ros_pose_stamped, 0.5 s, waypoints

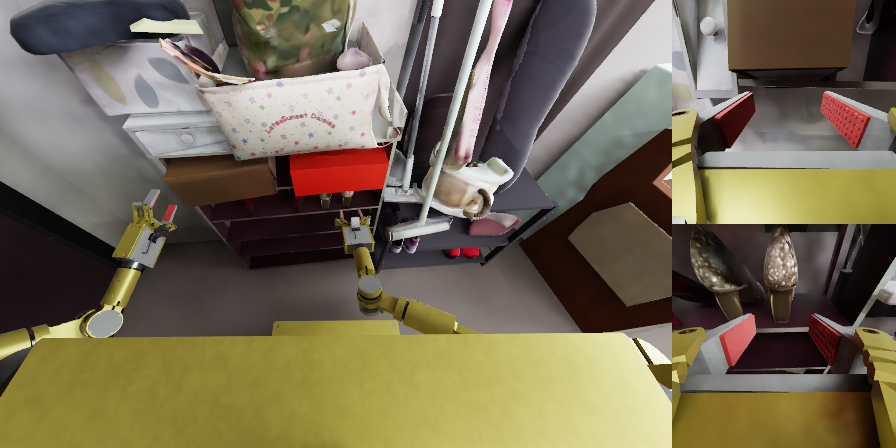R 582 -59 -109, 93 9 -34, 9 -100 -1, 60. L 513 516 62, 99 -6 10, 10 2 -99, 73. Base. Camera 63 -2 596, 55 0 -83, -1 -100 0
right_pose: {position: {x: 0.5822, y: -0.0589, z: -0.1087}, orientation: {x: -0.819, y: -0.034, z: -0.572, w: 0.032}}
right_gripper: {position: 0.0600}
left_pose: {position: {x: 0.5132, y: 0.5158, z: 0.0624}, orientation: {x: -0.452, y: 0.494, z: -0.536, w: 0.514}}
left_gripper: {position: 0.0726}
base: {forward: 0.0000, left: 0.0000, turn_left: 0.000}

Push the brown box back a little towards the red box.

right_pose: {position: {x: 0.5853, y: -0.0562, z: -0.1115}, orientation: {x: -0.820, y: -0.040, z: -0.571, w: 0.027}}
right_gripper: {position: 0.0616}
left_pose: {position: {x: 0.5152, y: 0.5161, z: 0.0623}, orientation: {x: -0.452, y: 0.494, z: -0.535, w: 0.514}}
left_gripper: {position: 0.0724}
